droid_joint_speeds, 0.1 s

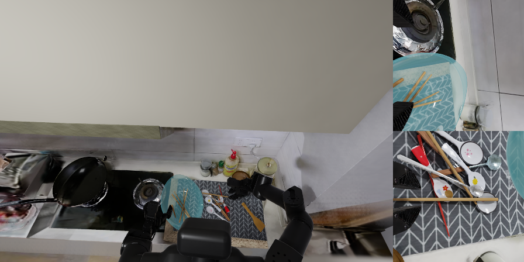R joints -73 -40 112 -68 -38 9 36, 496 -204 66, 9 39 -92, 99 -9 6, 26. L joints 33 13 2 -139 8 45 -2, 376 231 182, 81 -11 -57, -16 -99 -3, 105. Camera -79 31 1390, 65 1 -76, 3 -100 2

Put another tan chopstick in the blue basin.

[0.34, 0.45, -0.05, 0.68, 0.01, -0.27, -0.02, 0.75, 0.00, 0.00, 0.00, 0.00, 0.00, 0.00, 0.00, 0.00]
